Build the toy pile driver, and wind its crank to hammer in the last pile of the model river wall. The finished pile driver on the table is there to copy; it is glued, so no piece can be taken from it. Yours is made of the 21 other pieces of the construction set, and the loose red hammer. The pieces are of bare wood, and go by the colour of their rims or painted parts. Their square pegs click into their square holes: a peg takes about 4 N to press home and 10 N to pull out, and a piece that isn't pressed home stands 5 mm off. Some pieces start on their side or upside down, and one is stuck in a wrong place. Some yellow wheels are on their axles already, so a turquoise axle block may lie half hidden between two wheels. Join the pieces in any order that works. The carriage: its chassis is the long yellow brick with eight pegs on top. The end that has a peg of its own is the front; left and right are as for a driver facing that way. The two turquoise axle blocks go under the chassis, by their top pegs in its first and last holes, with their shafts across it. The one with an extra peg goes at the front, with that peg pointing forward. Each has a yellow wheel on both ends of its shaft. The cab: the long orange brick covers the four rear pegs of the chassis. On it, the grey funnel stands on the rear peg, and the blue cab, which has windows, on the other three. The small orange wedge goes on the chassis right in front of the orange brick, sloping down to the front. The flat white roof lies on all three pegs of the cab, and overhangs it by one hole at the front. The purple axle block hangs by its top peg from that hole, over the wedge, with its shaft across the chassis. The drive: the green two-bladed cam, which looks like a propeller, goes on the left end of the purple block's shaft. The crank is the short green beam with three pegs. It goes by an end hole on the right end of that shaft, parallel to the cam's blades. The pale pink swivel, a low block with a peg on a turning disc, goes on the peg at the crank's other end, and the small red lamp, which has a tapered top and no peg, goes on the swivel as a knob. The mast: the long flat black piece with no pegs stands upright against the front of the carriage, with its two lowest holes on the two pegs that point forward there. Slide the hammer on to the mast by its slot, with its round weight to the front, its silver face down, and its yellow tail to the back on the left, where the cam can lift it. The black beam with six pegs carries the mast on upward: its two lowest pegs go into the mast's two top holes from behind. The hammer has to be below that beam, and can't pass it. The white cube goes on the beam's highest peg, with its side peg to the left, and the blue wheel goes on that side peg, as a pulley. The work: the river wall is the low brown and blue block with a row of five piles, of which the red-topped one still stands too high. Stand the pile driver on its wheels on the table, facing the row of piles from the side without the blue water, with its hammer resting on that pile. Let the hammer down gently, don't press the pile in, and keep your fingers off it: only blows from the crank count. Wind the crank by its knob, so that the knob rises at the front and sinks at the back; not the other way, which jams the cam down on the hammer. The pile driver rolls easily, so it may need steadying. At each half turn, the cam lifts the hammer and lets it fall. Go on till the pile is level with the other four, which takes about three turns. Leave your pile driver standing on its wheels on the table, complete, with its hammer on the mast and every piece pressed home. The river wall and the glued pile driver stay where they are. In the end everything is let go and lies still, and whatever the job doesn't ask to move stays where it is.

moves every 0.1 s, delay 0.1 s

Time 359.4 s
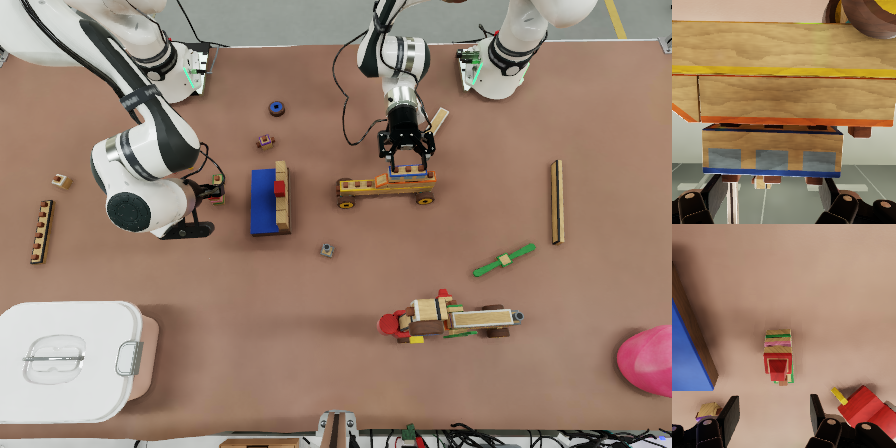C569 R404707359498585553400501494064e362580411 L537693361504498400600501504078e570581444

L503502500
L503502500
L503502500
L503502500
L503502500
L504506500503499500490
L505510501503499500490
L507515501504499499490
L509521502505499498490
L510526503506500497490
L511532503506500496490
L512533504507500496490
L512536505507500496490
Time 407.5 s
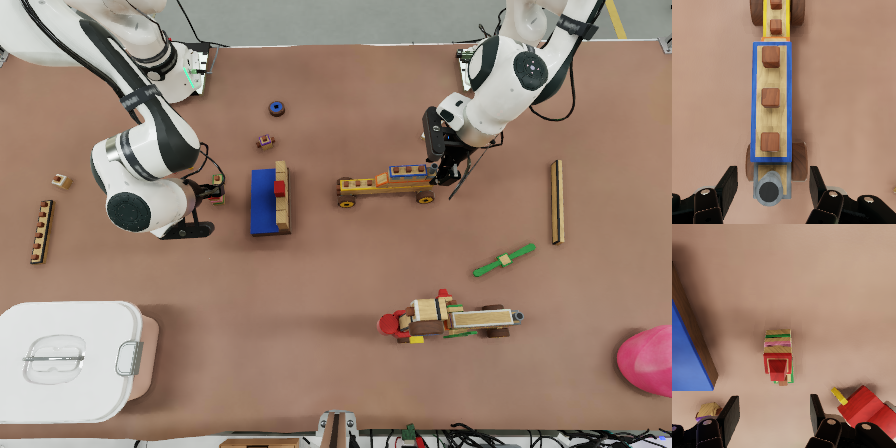C569 R403707359498585553400501494064e362580411 L553704366475597499497500600064e611563444

L500498500
L500498500
L499498500
L499498500
L499498499
L500498500
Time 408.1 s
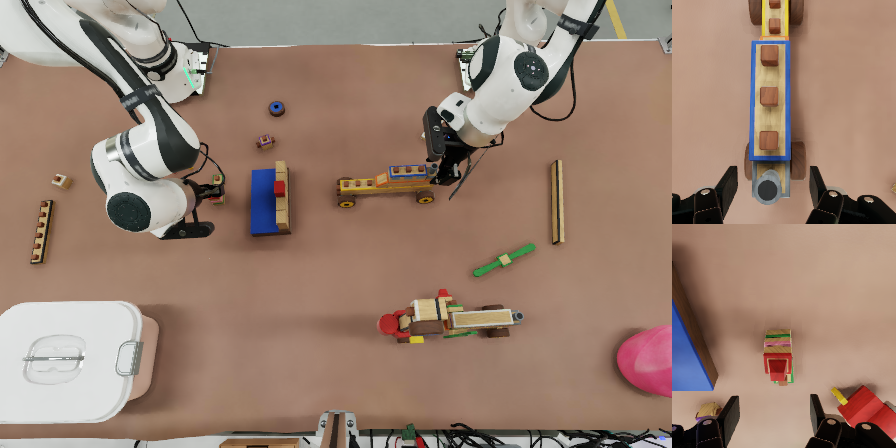C569 R403707359498585553400501494064e362580411 L553704366475597499497500600064e611563445

hold
hold
hold
hold
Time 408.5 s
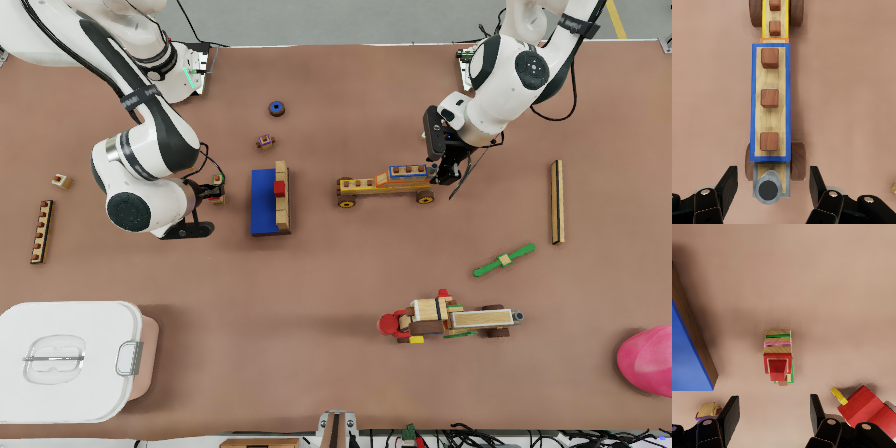C569 R403707359498585553400501494064e362580411 L553703366474597499497500600064e612563445

hold
L503493500
L505485500
L507473500
L509463500
L509462502501497499500
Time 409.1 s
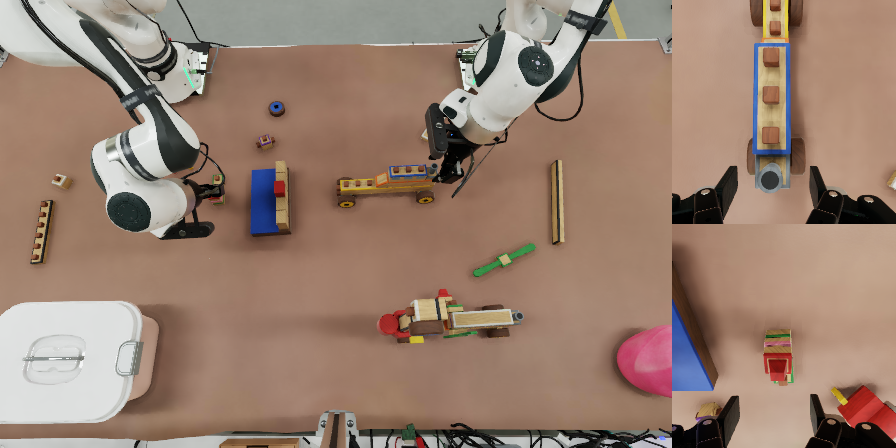C569 R403707359498585553400501494064e362580411 L555698366475597500497500600064e615562448

L509466505503493498500
L507476513505488496489
L504485519507485494489
L502496529508482491490
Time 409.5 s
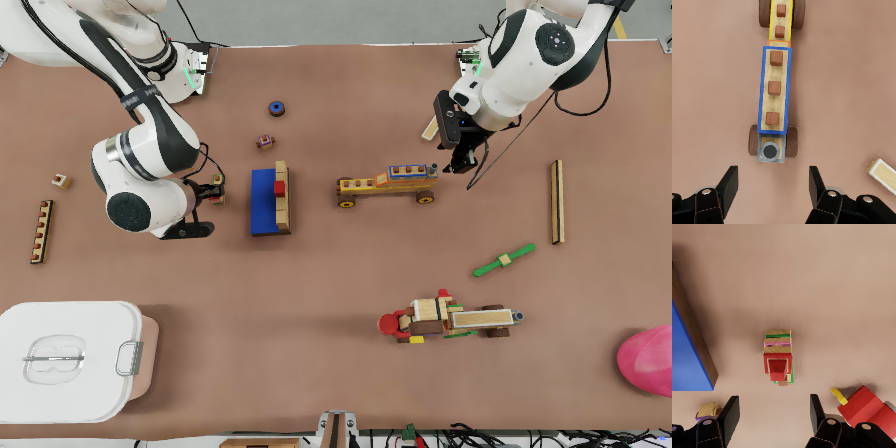C569 R403707359498585553400501494064e362580411 L558689369479598502487495599052e620561455

L500503536509480490500
L500510542508479490500
L500515546507479490500
L501512536505485493500
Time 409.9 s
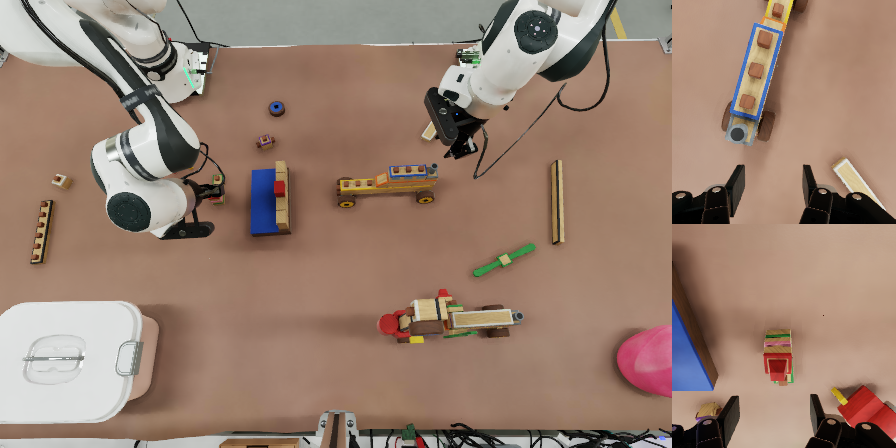C569 R403707359498585553400501494064e362580411 L559690380489599508464489593052e621561459

L502513536504485493500
L502514537504484492500
L502512532503487493500
L501515535503486492500
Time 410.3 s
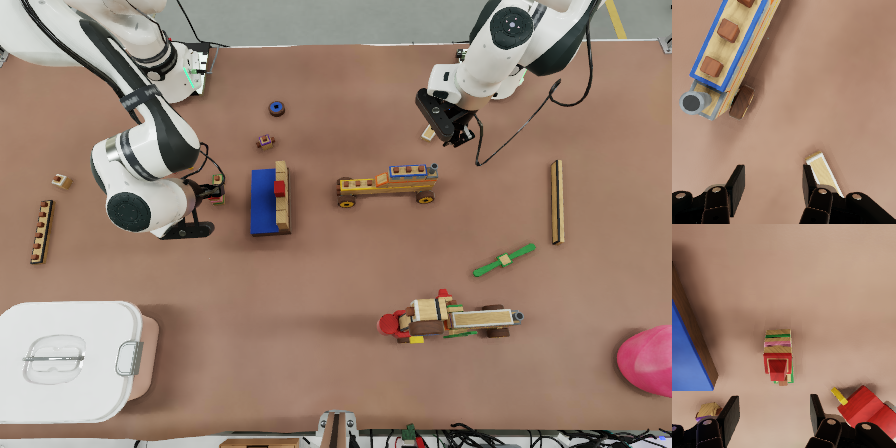C569 R403707359498585553400501494064e362580411 L559694389496599512450488586052e621561461

L501517538503484492500
L501515532502487493500
L501518534502486492500
L501520535502484491500
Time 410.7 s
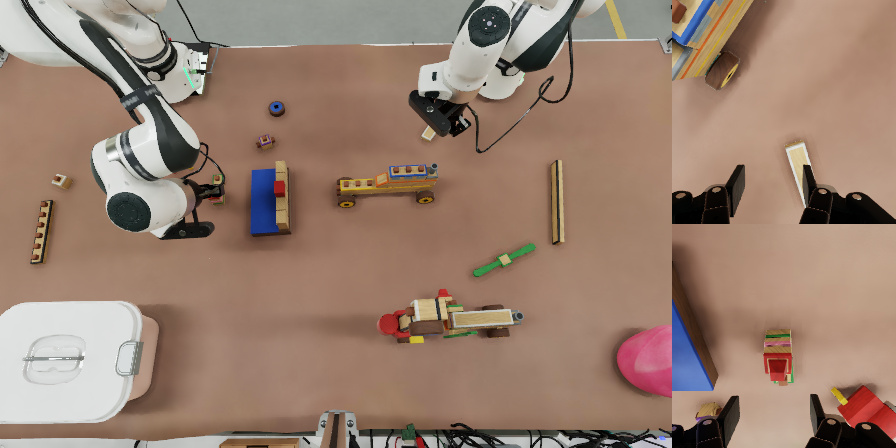C569 R403707359498585553400501494064e362580411 L560699399503599515436490576052e619561463

L500517528502487493500
L500520526502488492500
L500522522503488492500
L499522518503490493500
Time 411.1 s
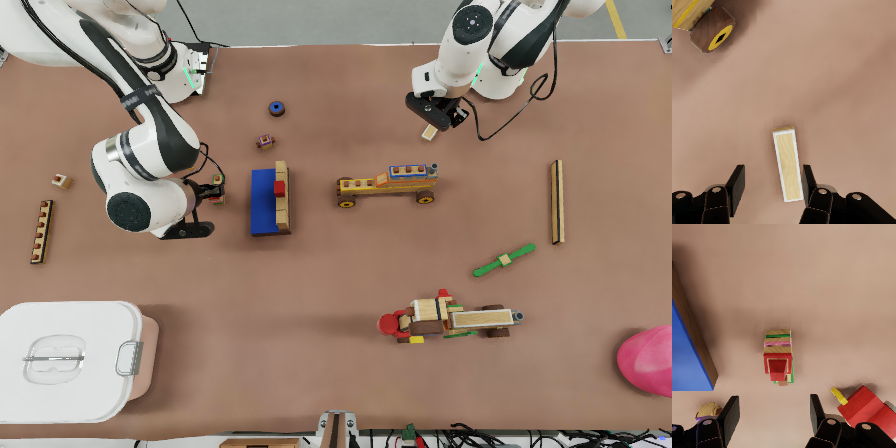C569 R403707359498585553400501494064e362580411 L561703407509598517425495566052e618561463

L497524514503492494500
L497525510503494495500
L496525508502495496500
L494522505502497498500
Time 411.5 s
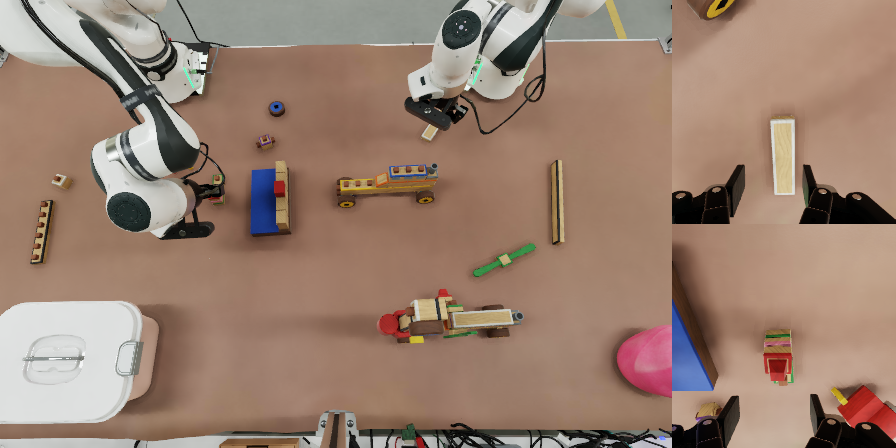C569 R403707359498585553400501494063e362580411 L563707412514597520418500557052e616561461

L493521503
L493520502
L493520501
L494520502
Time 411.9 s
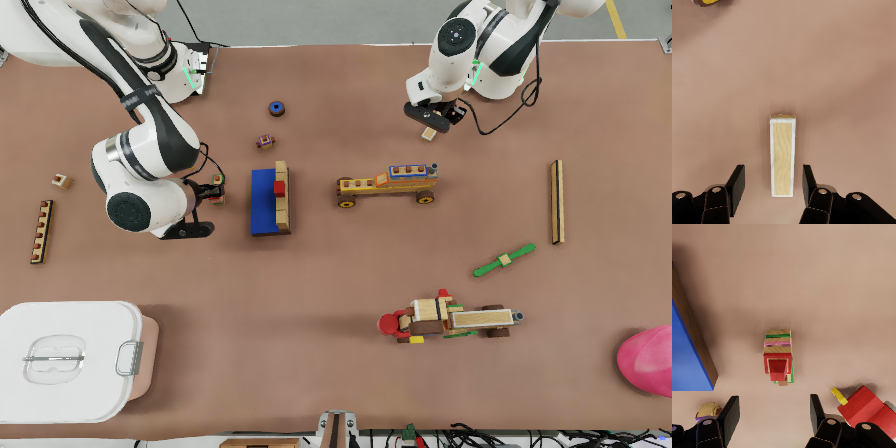C569 R403707359498585553400501494063e362580411 L563710413515597521417501556052e614562458

L494521502
L494518502
L494515502
L494513501
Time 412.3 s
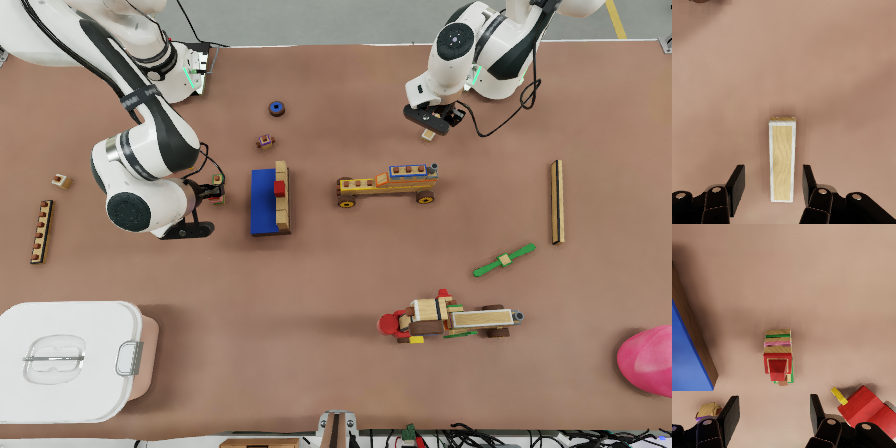C569 R403707359498585553400501494063e362580411 L563713413515596521417501556052e612562457

L493511501
L493511501
L493511501
L495510501
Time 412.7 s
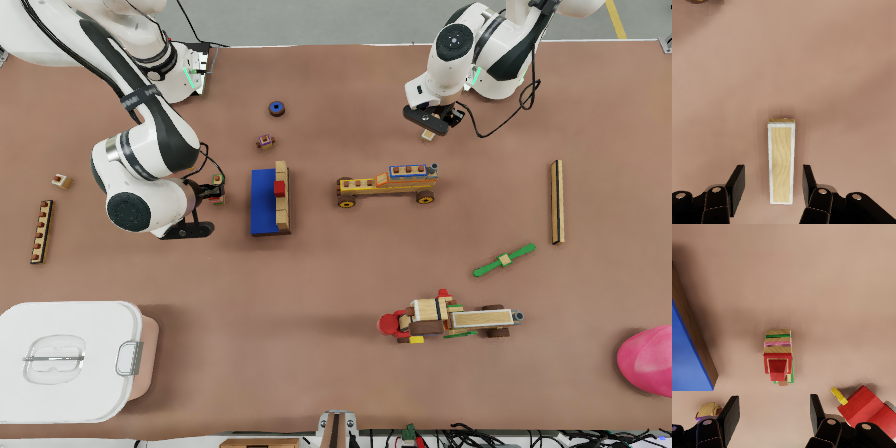C569 R403707359498585553400501494063e362580411 L563713413515597521417501556052e612562456

L496508501
L498504500
L498500499
L498497499
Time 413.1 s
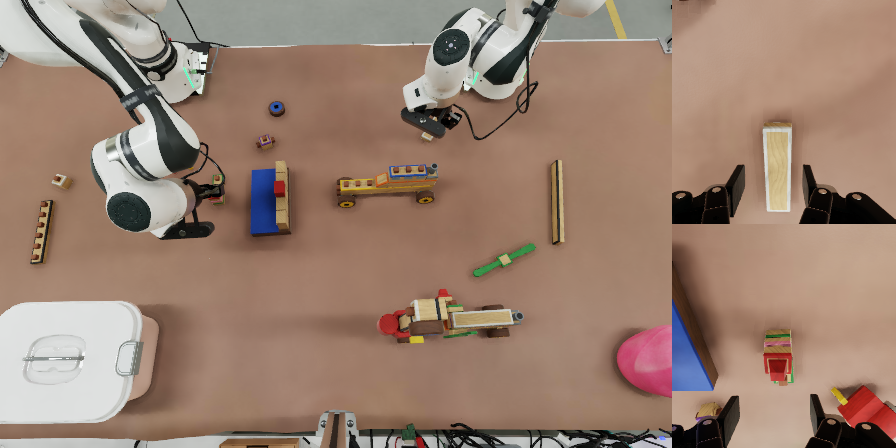C569 R403707359498585553400501494063e362580411 L562716414515596522417500556052e610562453

L497496498
L498497499
L499497500
L501498501
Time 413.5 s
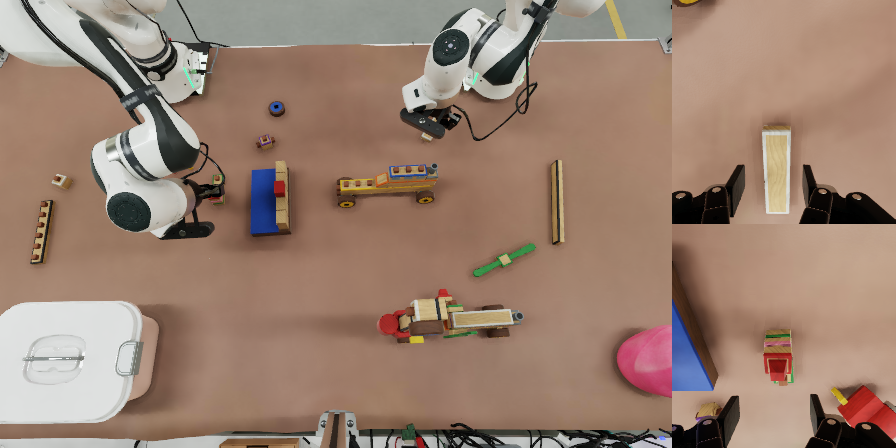C569 R403707359498585553400501494063e362580411 L562716413514597521417500556052e610562453

L501498502
L501499502
L501498502
L501498502
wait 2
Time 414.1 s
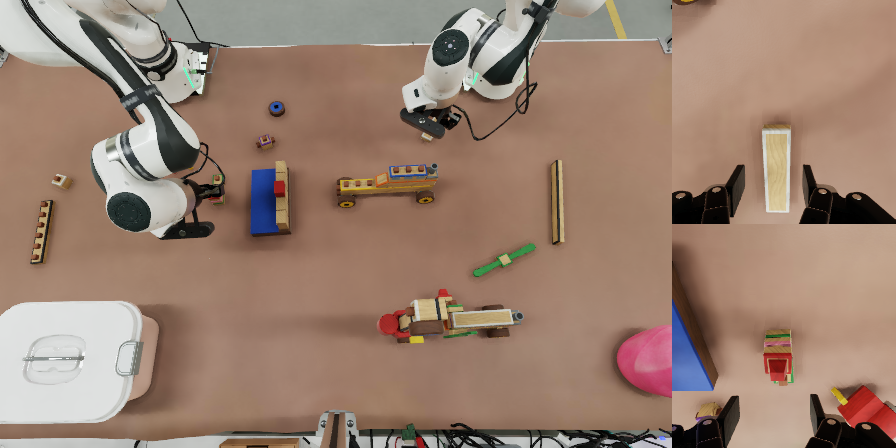C569 R403707359498585553400501494063e362580411 L562716413515596522417500556052e610562453

hold
hold
L500503501500500500512
L501507502500500500512
L502514503500500500511
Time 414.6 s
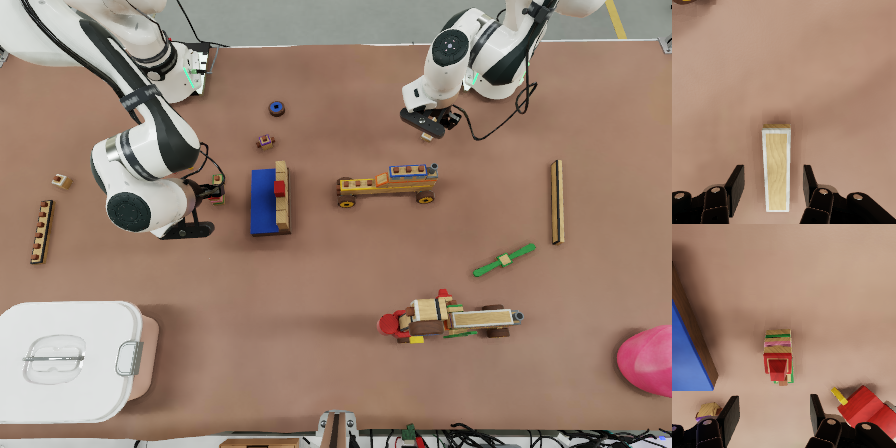C569 R403707359498585553400501494063e362580411 L562716414515596522418500557064e610562453

L504521505
L504528506
L505532506
L504528505
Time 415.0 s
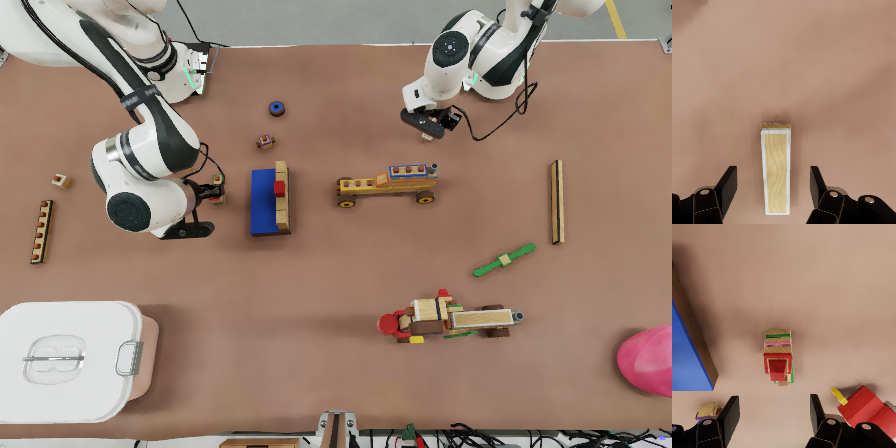C569 R403707359498585553400501494063e362580411 L562718415515597522418500557064e609563452

L503526504
L503523502
L503522502
L503520501
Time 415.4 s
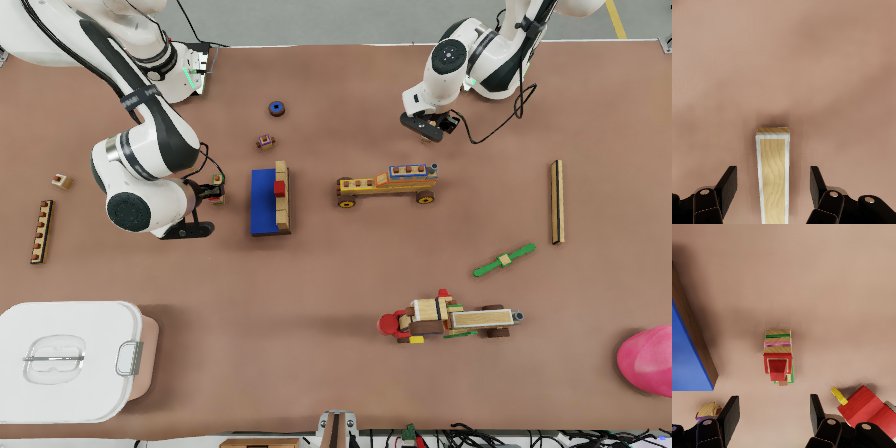C569 R403707359498585553400501494063e362580411 L563724416514596523417499556064e606564447

L504520501
L504519501
L504518501
L504517501
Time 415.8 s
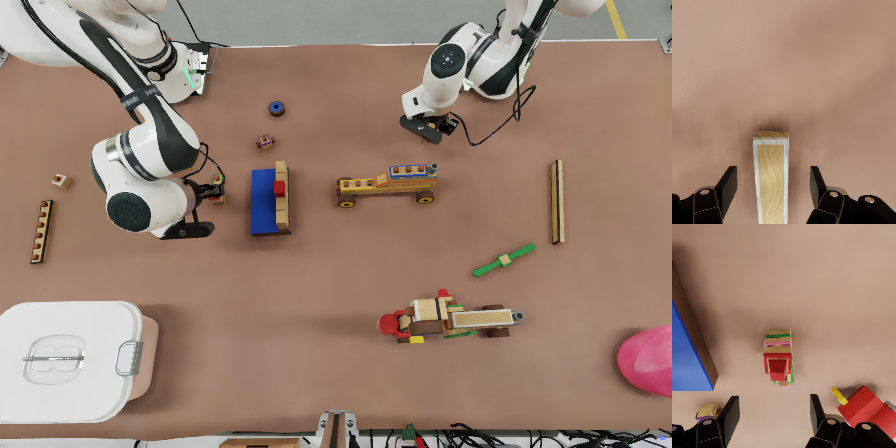C569 R403707359498585553400501494063e362580411 L563726416514596523417499556064e604564445

L504515501
L504513500
L504512500
L504511499
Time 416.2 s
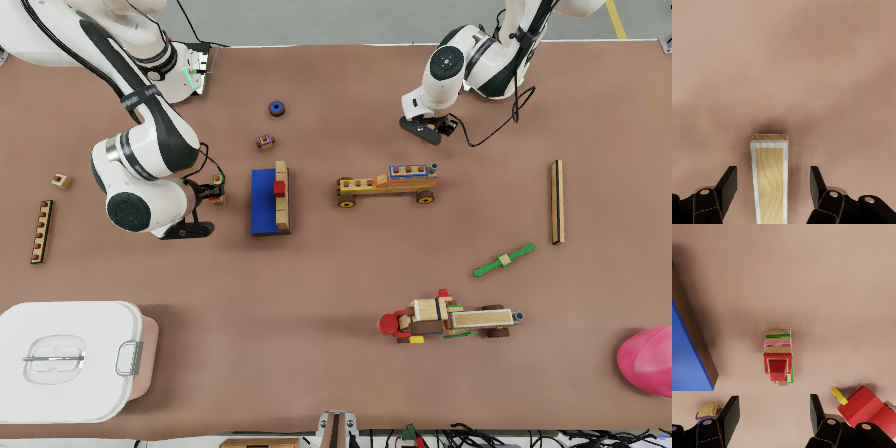C569 R403707359498585553400501494063e362580411 L563727417514596523417499556064e603565443

L504510499
L504509500
L503507501
L501504500
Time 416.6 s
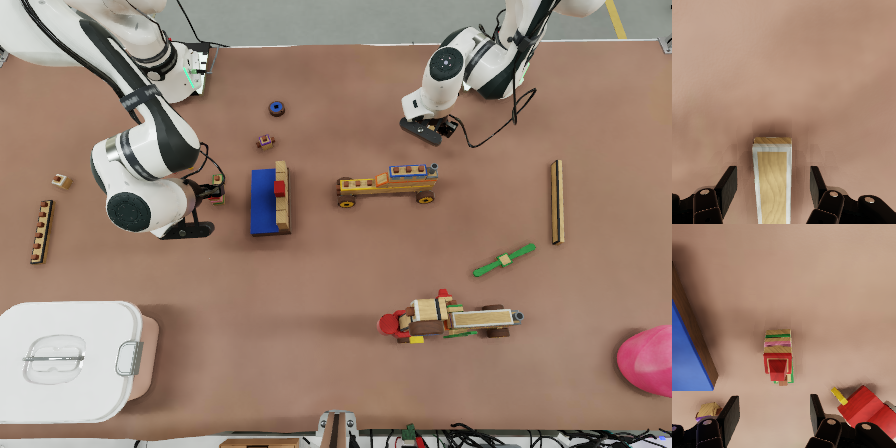C569 R403707359498585553400501494063e362580411 L564730417515596522417500556064e602566441

hold
hold
L500498498
L500498498
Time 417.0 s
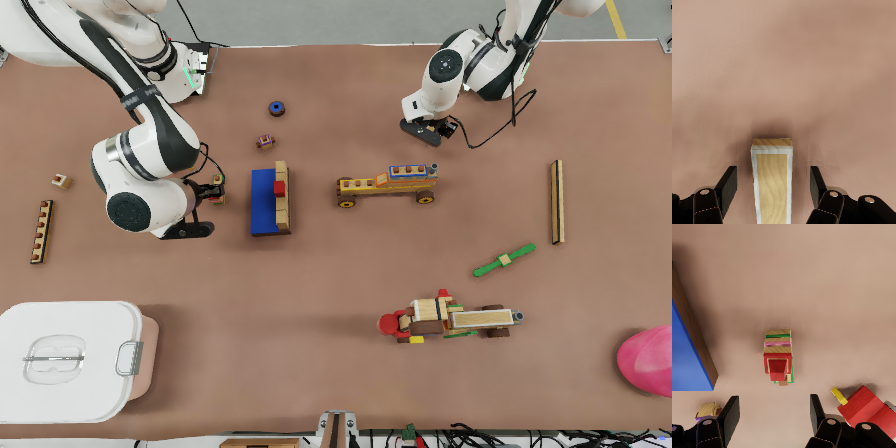C569 R403707359498585553400501494063e362580411 L564731417515596522417500556064e601566440

L500498498
L500498498
L500498499
L500498499
L499498499
L499498499
L500498499
L500498500500500500460
L501498501500500500460
L501498501500500500460
L501498501500500500460
